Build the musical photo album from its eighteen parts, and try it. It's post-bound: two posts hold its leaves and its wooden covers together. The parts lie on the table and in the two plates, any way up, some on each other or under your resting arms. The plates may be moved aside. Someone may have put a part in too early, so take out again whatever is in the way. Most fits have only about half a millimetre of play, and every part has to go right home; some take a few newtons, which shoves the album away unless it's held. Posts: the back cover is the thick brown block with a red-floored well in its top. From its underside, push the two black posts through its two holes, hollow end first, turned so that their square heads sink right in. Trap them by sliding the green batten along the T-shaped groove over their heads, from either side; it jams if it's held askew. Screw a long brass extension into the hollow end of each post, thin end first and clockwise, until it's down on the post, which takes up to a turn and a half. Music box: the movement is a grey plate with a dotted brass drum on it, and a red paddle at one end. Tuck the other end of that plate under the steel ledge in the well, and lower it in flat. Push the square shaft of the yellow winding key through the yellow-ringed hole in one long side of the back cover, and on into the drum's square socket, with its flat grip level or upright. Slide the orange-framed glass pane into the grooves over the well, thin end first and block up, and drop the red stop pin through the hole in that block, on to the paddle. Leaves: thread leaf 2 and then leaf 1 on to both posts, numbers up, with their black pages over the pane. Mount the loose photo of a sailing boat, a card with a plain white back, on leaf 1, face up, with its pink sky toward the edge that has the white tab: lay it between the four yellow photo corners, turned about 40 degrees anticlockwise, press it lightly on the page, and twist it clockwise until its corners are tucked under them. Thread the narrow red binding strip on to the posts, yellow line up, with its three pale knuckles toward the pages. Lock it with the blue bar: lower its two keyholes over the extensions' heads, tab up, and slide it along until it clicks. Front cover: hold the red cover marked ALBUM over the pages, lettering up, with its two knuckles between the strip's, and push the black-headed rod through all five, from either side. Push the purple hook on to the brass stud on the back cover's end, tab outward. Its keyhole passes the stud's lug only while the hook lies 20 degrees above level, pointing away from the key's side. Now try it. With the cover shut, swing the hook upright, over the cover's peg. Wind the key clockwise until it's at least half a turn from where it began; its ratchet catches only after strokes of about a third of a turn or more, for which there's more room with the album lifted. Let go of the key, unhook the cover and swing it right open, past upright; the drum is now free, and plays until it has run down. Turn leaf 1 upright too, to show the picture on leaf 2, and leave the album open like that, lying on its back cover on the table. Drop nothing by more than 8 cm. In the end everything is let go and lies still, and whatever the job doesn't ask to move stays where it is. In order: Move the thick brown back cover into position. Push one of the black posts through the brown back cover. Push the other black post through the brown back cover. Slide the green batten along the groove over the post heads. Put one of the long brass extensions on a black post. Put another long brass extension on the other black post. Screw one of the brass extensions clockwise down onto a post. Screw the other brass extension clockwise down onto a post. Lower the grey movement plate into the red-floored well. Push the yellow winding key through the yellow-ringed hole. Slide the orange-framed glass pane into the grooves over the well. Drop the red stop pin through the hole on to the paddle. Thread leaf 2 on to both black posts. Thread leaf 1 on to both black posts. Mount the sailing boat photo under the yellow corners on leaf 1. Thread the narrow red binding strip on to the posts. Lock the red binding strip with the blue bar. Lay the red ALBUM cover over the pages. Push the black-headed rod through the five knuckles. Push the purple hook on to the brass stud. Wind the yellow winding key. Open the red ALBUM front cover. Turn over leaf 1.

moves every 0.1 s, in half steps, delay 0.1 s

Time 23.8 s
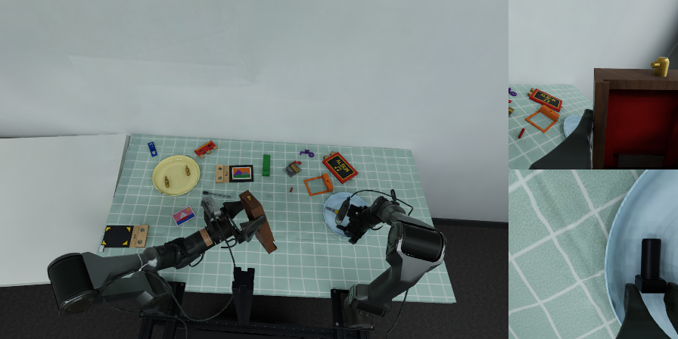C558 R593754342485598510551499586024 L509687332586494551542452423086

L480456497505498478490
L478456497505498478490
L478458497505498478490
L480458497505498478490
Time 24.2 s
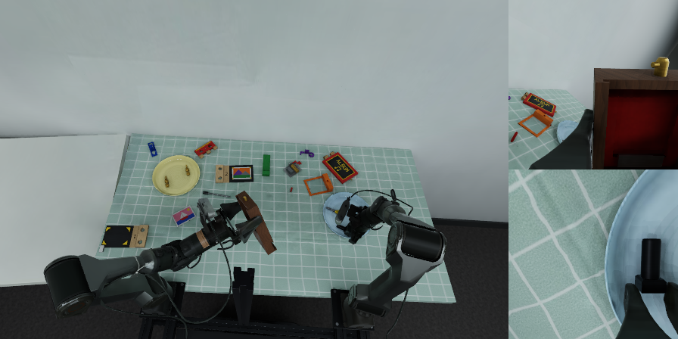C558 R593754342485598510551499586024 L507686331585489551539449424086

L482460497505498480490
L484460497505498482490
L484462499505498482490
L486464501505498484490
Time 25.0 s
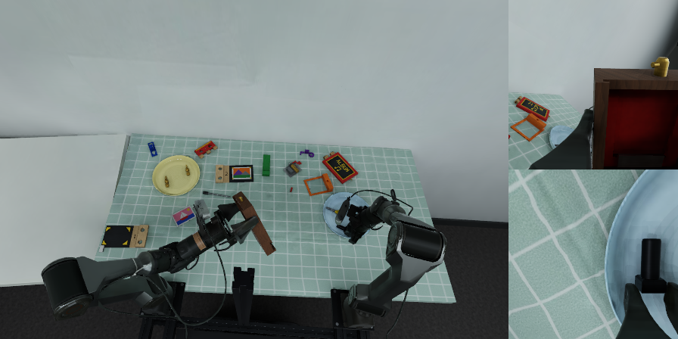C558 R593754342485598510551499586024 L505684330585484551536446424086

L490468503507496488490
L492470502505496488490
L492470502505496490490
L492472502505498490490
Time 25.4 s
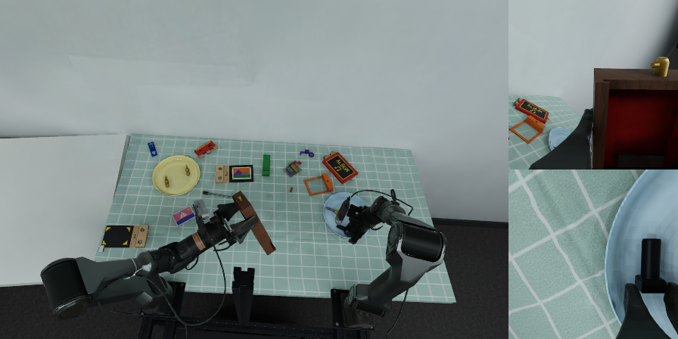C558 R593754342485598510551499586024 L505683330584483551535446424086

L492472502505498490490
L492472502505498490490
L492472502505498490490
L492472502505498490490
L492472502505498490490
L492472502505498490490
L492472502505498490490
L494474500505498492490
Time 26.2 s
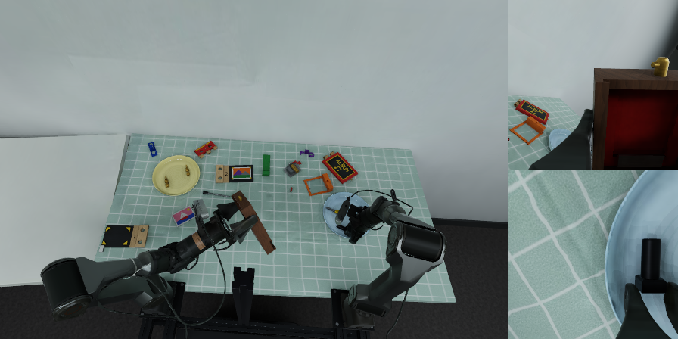C558 R593754342485598510551499586024 L504683330584483552535445424086

L496478500506500494490
L498484500
L500488500
L500488498
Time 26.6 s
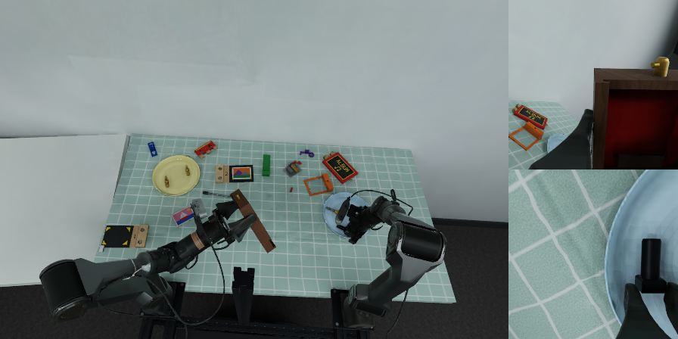C558 R593754342485598510551499586024 L504681330583480552535446423086

L500488500
L500490500
L500490500
L500490500
L500490500
L500490500
L500490500
L500492500
L500492500
L500492500
L502492500
L502492500
R500500500498500502484 L500492502
R500500500498500502484 L500492502
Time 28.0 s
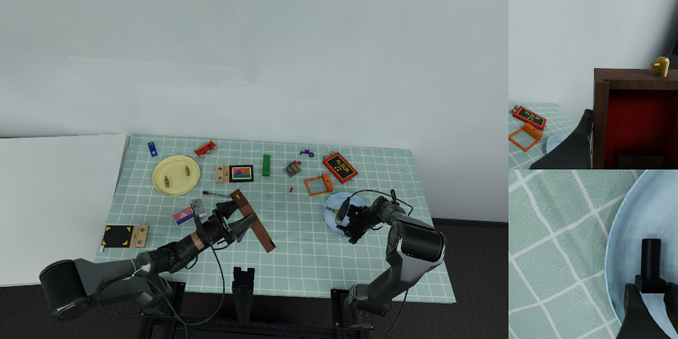C558 R593754342485598510551499586021 L504681330583480551534446423086

R500500502500500500490 L500492500
R500500502500500500491 L502492500
R500500502500500500491 L502492500
L500492500
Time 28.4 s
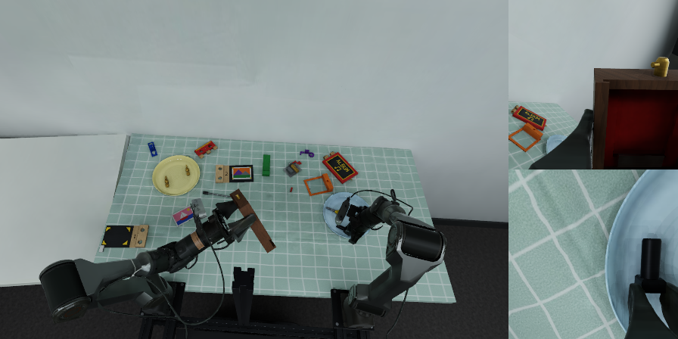C558 R593754342485598510551499586017 L504681330583480551534446423086

L500492500
L500492500
L500492502
L502492502
L502494500
L502492500
L500492502
L502494500
L502494500
L502492502
L502494502
L502494502
R500476500 L502492500
R500454498 L502494502
R486438501504488494490 L500494502
R472432502507476488490 L502494502
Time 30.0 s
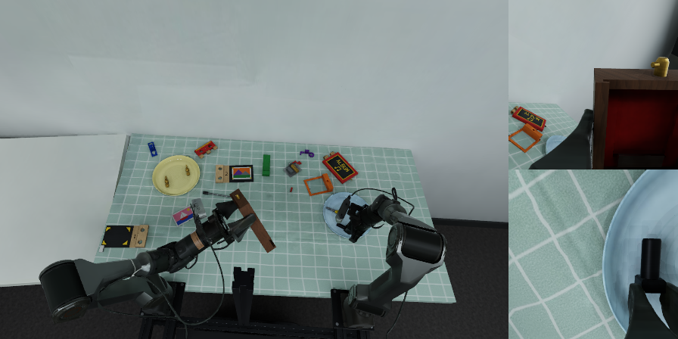C558 R593751343485598510551499586017 L504681330583479551534446423086

R458440505513466483490 L502494500
R450446505517462481490 L502494500
R446450507521460481490 L502494502
R444450505523460481490 L502494502
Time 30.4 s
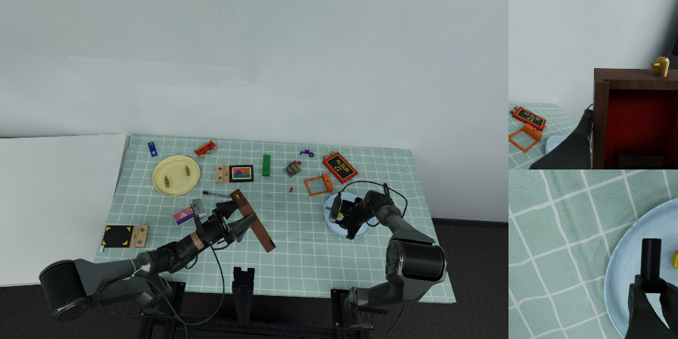C558 R585742344490598514534490594017 L504681330583479551534446423086

R444450503525462482490 L502494502
R442450502527462484490 L502494502
R442448500529462486490 L502494502
R440446498531462488490 L502494502
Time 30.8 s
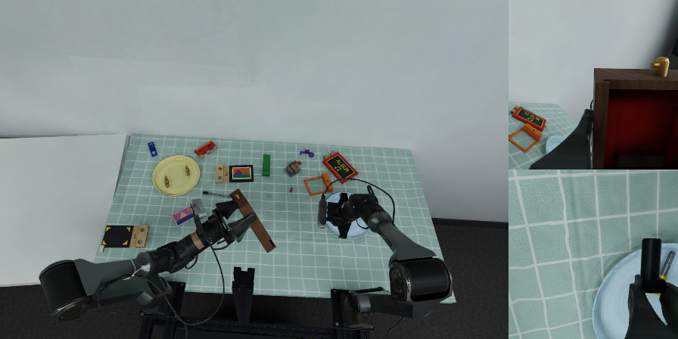C558 R575735345495597524510476597017 L504681330583479551534446423086

R437444494533462490490 L502494500
R437444492534462494490 L500496500
R435442490534462496490
R435440486536462498490
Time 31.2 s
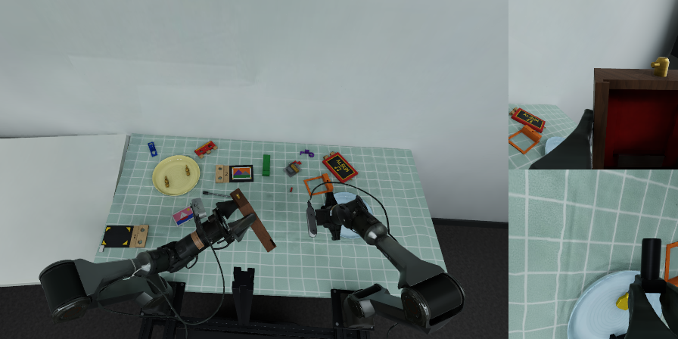C558 R563726344492592538487461591017 L504680330583479551534446423086

R435438482536462502490
R435436478536462504490
R434434472535462508490
R436432468535462510490
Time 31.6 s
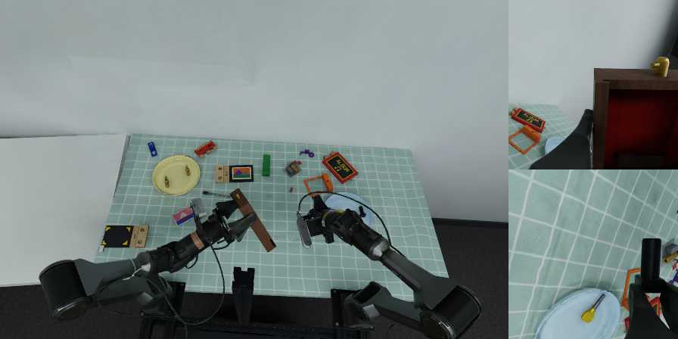C558 R552717340482584551468446578017 L504680330583479551534446423086

R438432464535464512490
R439430460533464514490
R443430455531464516490
R447430451531464518490
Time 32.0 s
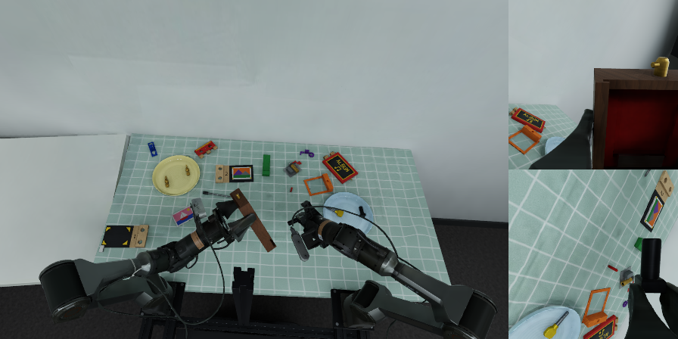C558 R541707334466574558456433560017 L504680330583479551534446423086

R457440455527468518490
R466448462523474517490
R474462472515482513490
R481474477511488511490
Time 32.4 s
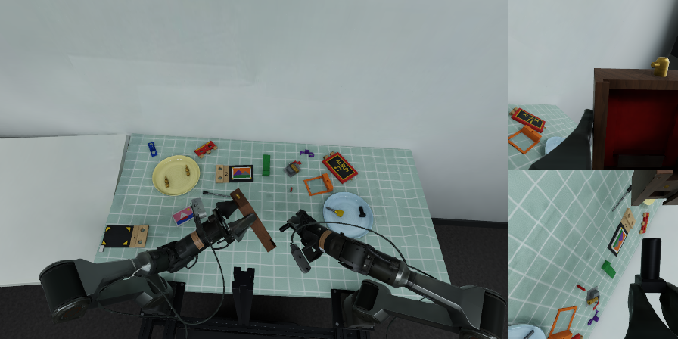C558 R533699327450563560453423543017 L504680330583479551534446423086

R485482483509492509490
R491484489506496508490
R491488491504498506490
R491492491504500504490
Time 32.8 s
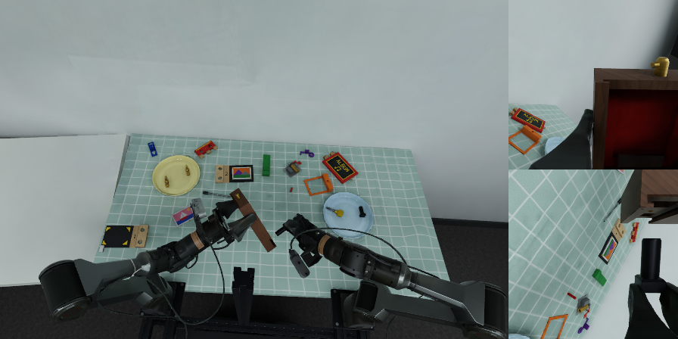C558 R530697324446560559453420538017 L504680330583479551534446423086

R496494494
R498494498
R500496498
R500496498
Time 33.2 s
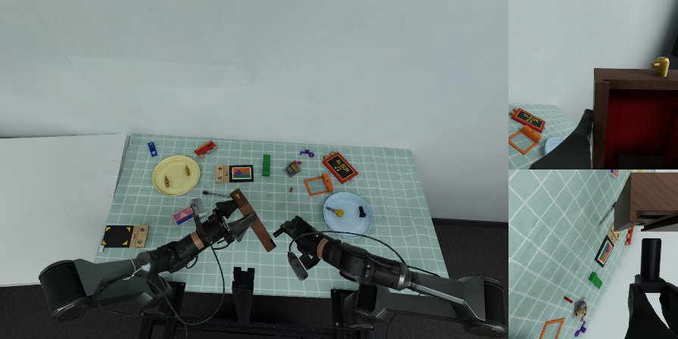C558 R529696323445558559455419537017 L504680330583479551534446423086

R500498500
hold
R502498502
R504498504
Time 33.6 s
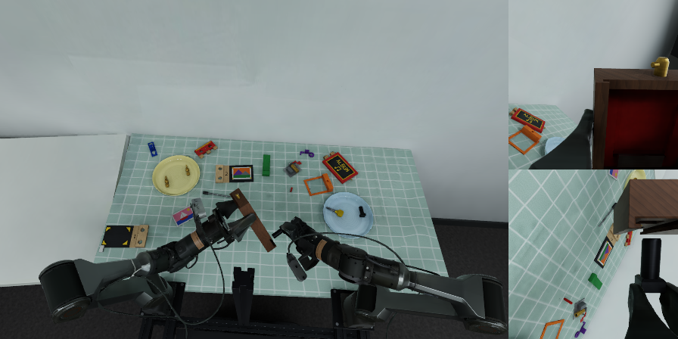C558 R528696322445558560455419537017 L504680330583479551534446423086

R504498504
R504498504
R504498502
R504496502
R504496502
R504498504
R504496504
R504496504
R504496502
R504496502
R506496504
R506496506
R506496504
R506496504
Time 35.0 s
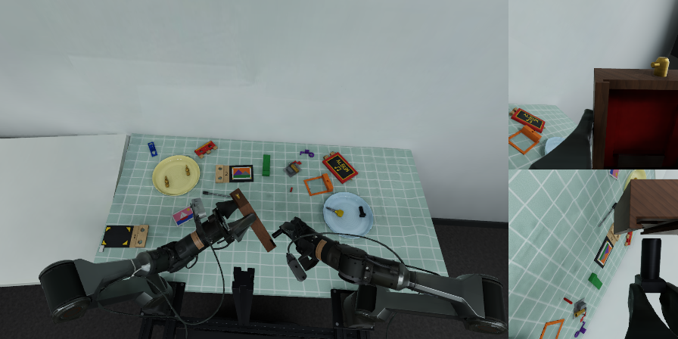C558 R528696322445558560455419537017 L504680330583479551534446423086

R504496504
R504496504
R504496502
R504496502
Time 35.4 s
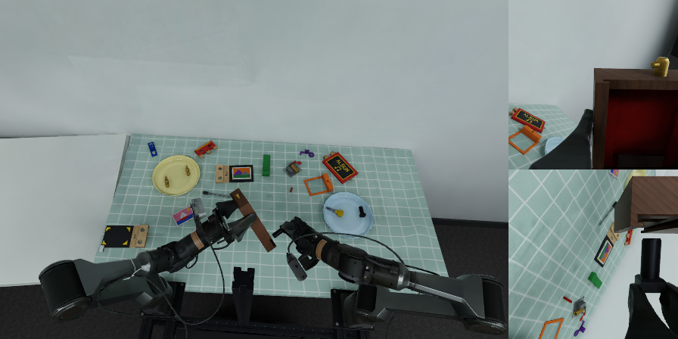C558 R528696322445558560454419537017 L504680330583479551534446423086

R504496502
R504496502
R504496502
R504496500
R502496500
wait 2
R502496500
R502496500
hold
R496500496502502500490
R492502493502504500490
R490502493502506500490
R490504495502506498490
R490504495502506498490
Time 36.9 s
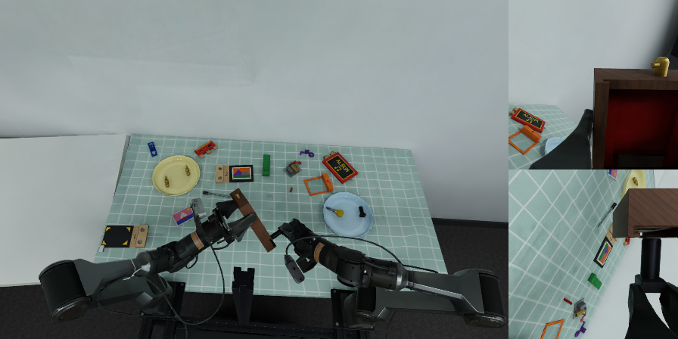C558 R527697321446558561456419538017 L504680330583479551534446423086

R492502497
R494498498
R494496500
R496496502
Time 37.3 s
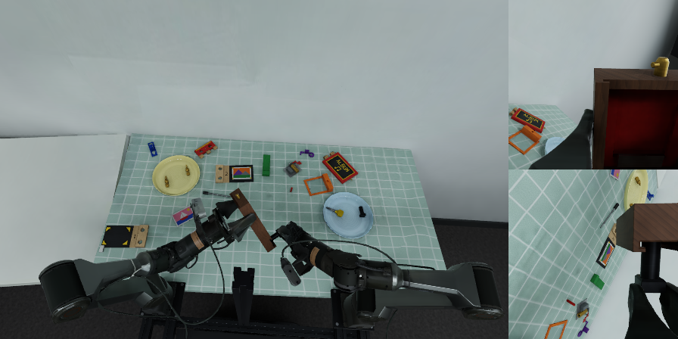C558 R525698320447558562456419538017 L504680330583479551534446423086

R496494502
R498494504
R500494504
R500494504
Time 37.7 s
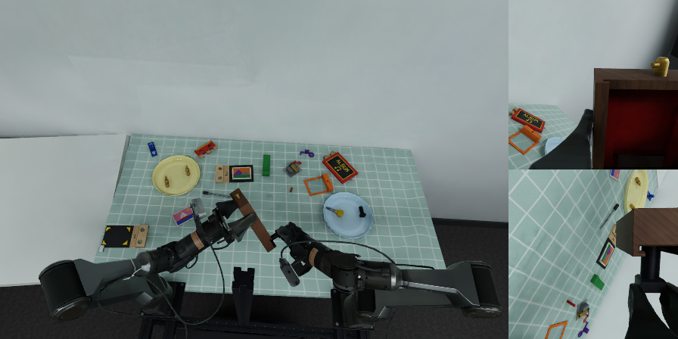C558 R525698320447558562456419538017 L504680330583479551534446423086

R500494504
R500494504
R500494504
R500494504
R500496504
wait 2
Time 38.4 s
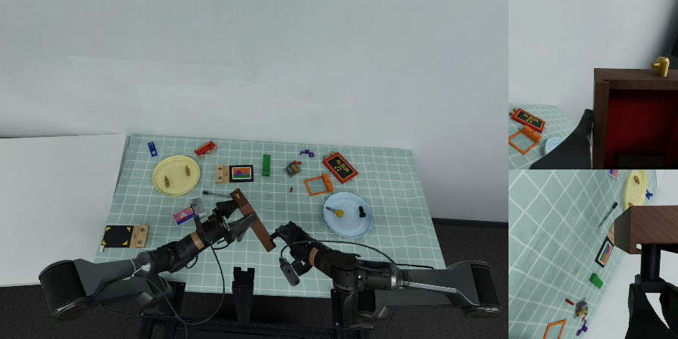C558 R525697320447558562456419538017 L504680330583479551534446423086

hold
R496500500
R492502499498498500490
R490504497
R488504493
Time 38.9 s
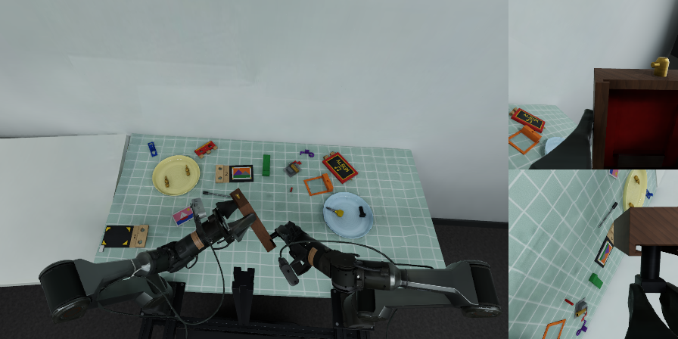C558 R524697320448558562455419538017 L504680330583479551534446423086

R487502491
R487500491
R490500493
R494500496
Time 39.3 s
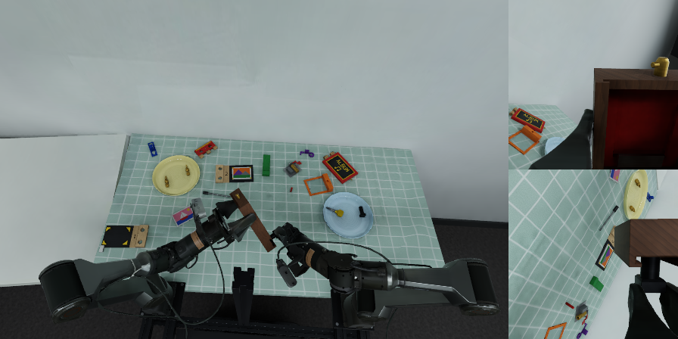C558 R523698319447558562455419538017 L504680330583479551534446423086

R496500498
hold
hold
hold
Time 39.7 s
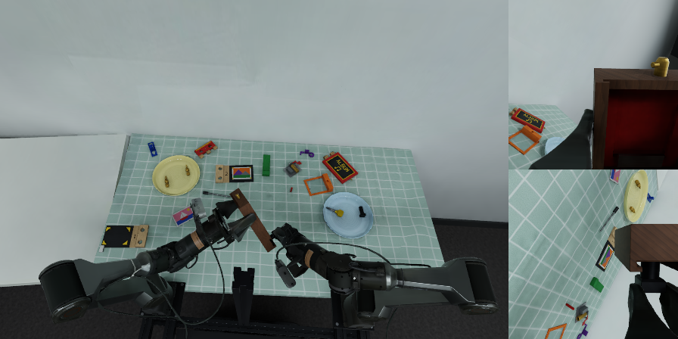C558 R522698319447558562455419538017 L504680330583479551534446423086

R494500494
R490502493
R490502493
R492500493500500502490
R494500494
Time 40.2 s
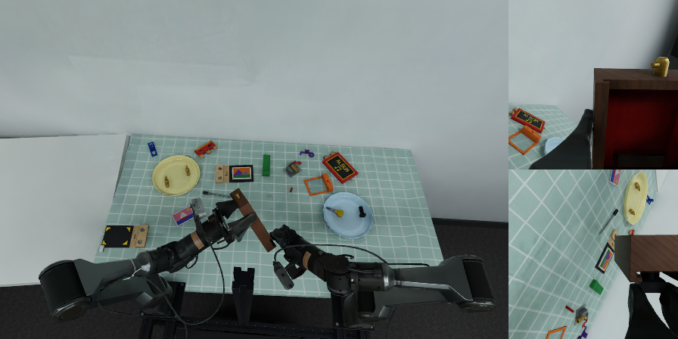C558 R521699318447558561455419538017 L504680330583478551534446423086

R496500496
hold
hold
hold
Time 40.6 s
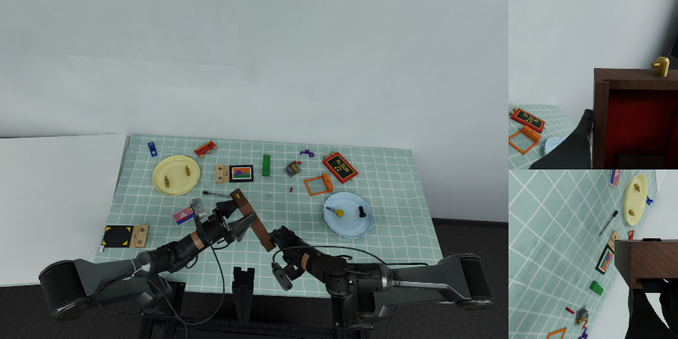C558 R520699317447558562456419538017 L504680330583478551534446423086

hold
R498500500500500500514
R498500500500500500508
hold
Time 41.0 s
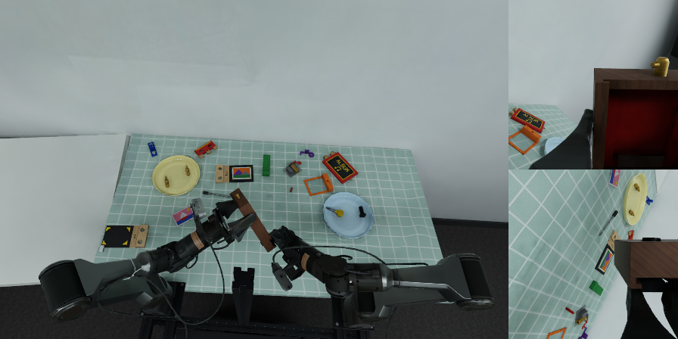C558 R520699317447558562456419538023 L504680330583479551534446423086

hold
hold
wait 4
R513488485498500502500
R526476472496500502500
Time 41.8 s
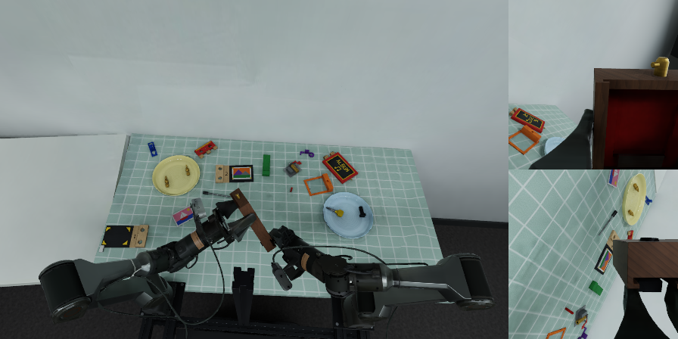C558 R520698317447558562456419538025 L504680330583479551534446423086

R530476468484510507500
R530476472473520514500
R529484480465526518495
R527488484461528520495
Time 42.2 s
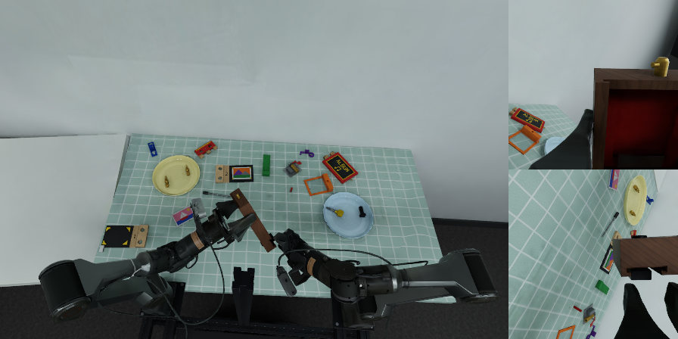C558 R523695313447560560461420546024 L504680330583479551534446423086

R525490484461530520500
R523490485459530521500
R523490489459530521500
R523490489459530523500
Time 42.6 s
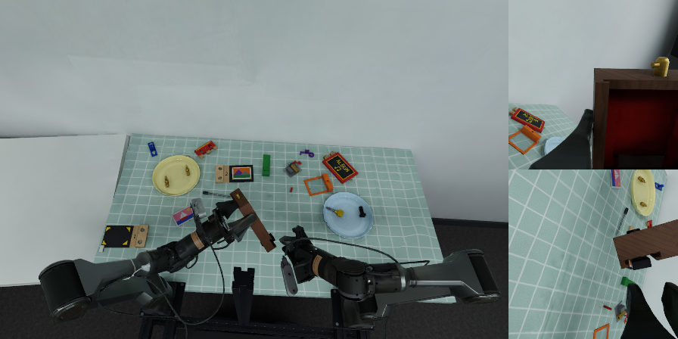C558 R526693310450567555478428566020 L504680330583479551534446423086

R523490489459530523500
R521492489459530521500
R521492489459530521500
R519492487459530521500
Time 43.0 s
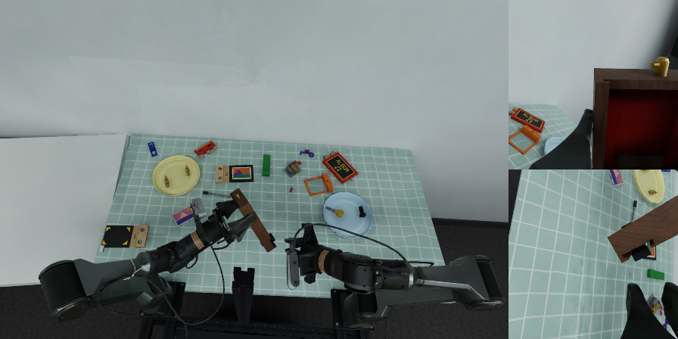C558 R529692309450572549497443582020 L504680330583479551534446423086

R519490487461530522495
R517490487461528522495
R517490487461528522500
R517490487459528523500
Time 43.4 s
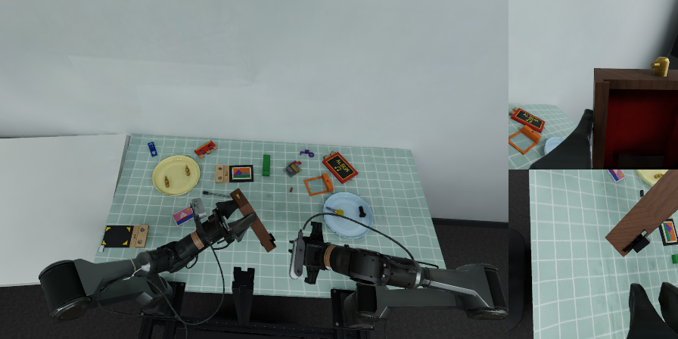C558 R532691308450576542517461591016 L504680330583479551534446423086

R515488485459528525500
R515488485459528525500
R507490482461526524500
R501490480461526524500
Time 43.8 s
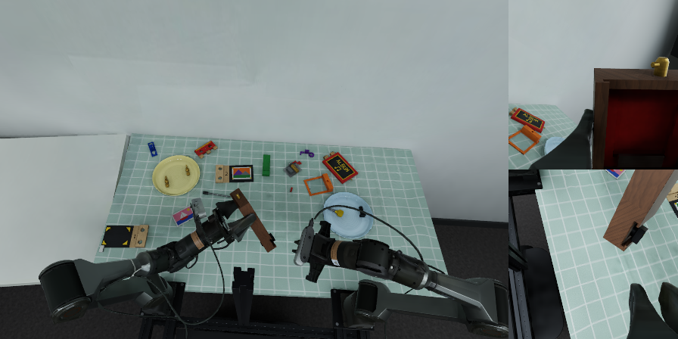C558 R534690307447578534535484592016 L504680330583479551534446423086

R493490478461526524500
R489490479459526525500
R485488481460526527495
R481488483462526526495
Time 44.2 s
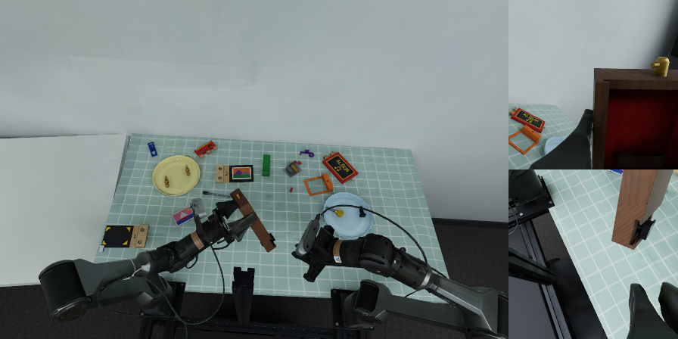C558 R534690304444579526550507586014 L504680330583479551534446423086

R477488487462526528500
R477490491464526528500
R478494495464528526500
R478496495464528526500
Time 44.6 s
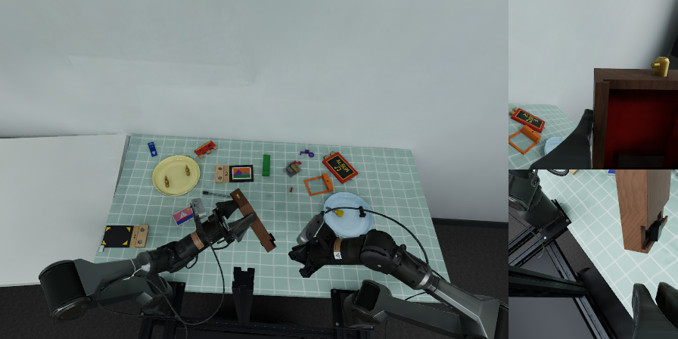C558 R531689302437575519560531574011 L504680330583479551534446423086

R476498501464530526500
R476500505461530524500
R477502509463530524500
R477504511461530522500
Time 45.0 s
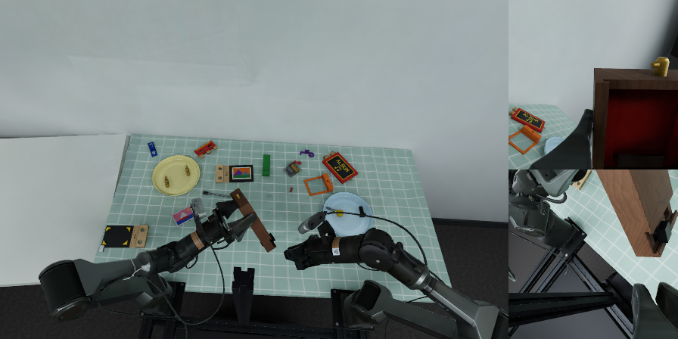C558 R528689302431571515565552555011 L504680330583479551534446423086

R479508517463532522500
R479510521463532520500
R482510525463534520500
R484512527463534520500
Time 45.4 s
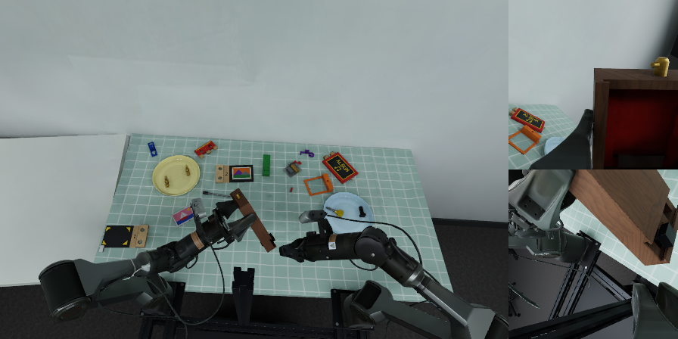C558 R525690305426566513567567532011 L504680330583479551534446423086

R488514531465536520495
R490516533465536520495
R492520537467538520500
R497522540467538518500
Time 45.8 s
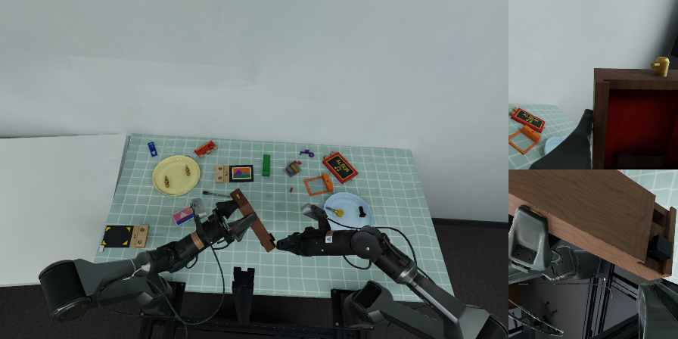C558 R523693309423562515563577506003 L504680330583479551534446423086

R501524542467538518500
R503526542467538518500
R502524536471534516500
R502520532477530513500
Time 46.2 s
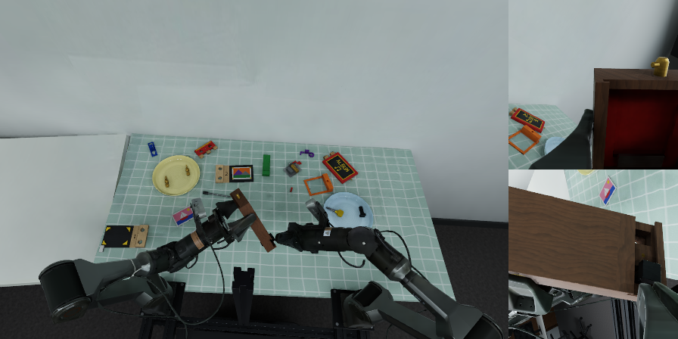C558 R523697315421558520554581477003 L504680330583479551534446423086

R501516524483524509496
R501514520486520507500
R495512510490514505500
R490512501494508504500
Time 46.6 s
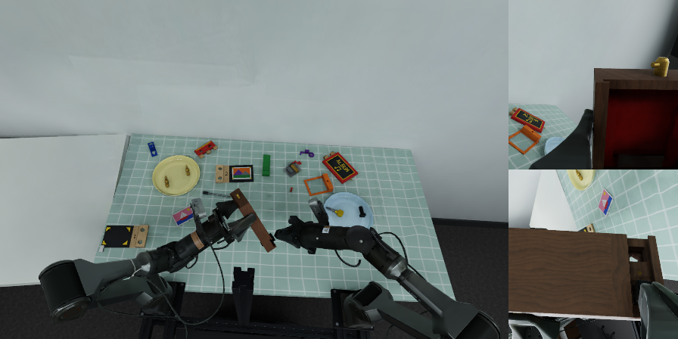C558 R523699318422557524548581466000 L504680330583479551534446423086

R486510495496504504500
R486510493
R488508495
R490508495
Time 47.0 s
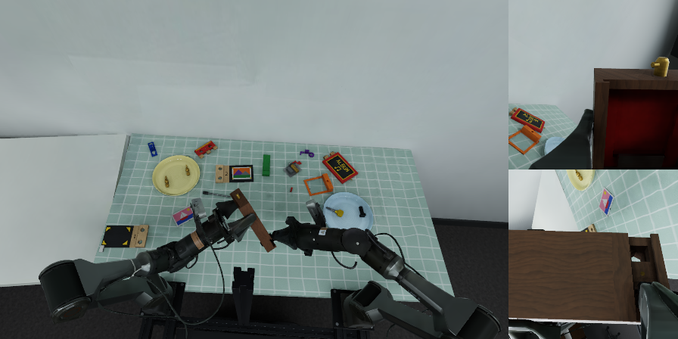C558 R521700317421557524547581464000 L504680330583479551534446423086

R490508495
R492510497
R494510498
R496510498
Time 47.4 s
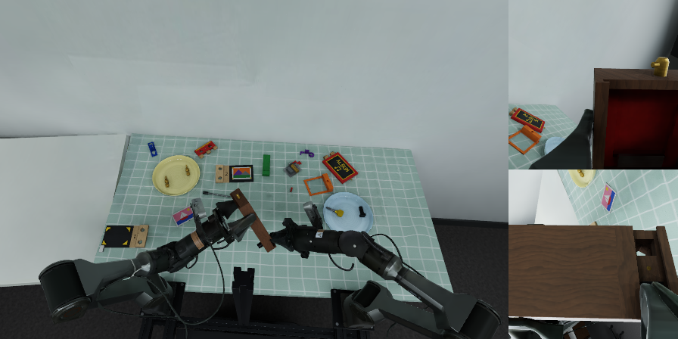C558 R518700316420556524545581463000 L504680330583479551534446423086

R496508496
R496508496
R498506498
R498504498
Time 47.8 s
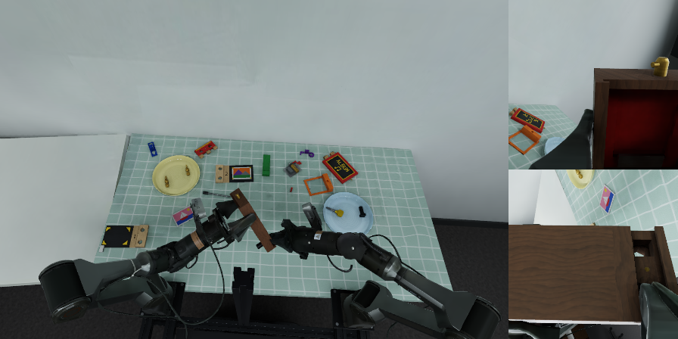C558 R518700316421556525546581463000 L504680330583479551534446423086

R498504498
R498504498
R498504498
R498504498
R500504498
R500504498
R498504498
R498504498
R500504498
R500504498
R500504498
R516498507
R533494518
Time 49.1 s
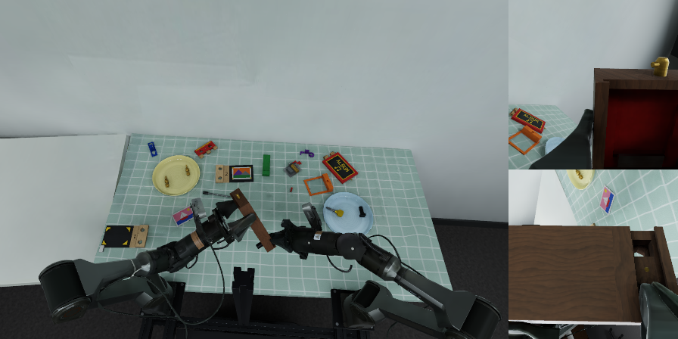C558 R518701316421556525546581463000 L504680330583479551534446423086

R546496529502500496514
R550496535504498494505
R549506545511498487500
R548518555515498481500
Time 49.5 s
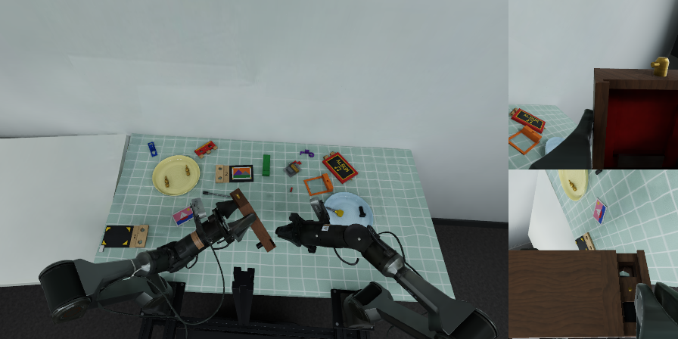C558 R525702321424559526549579462003 L504680330583479551534446423086

R537520548515498481506
R541530550514498475508
R547534553514498471507
R554536557514498469500
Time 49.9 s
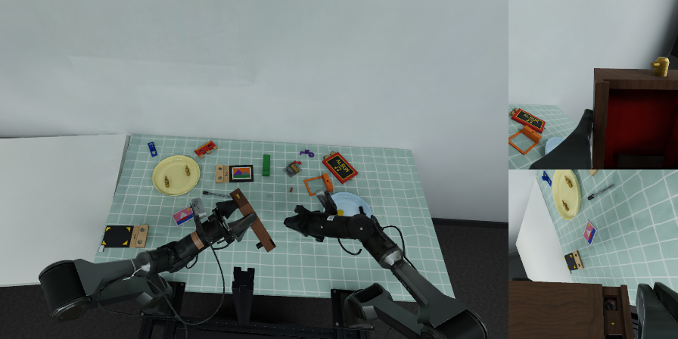C558 R532705330431565531557576468005 L504680330583479551534446423086

R560538554514496469500
R563540552512496469500
R567538552512494469500
R548524537509496477500
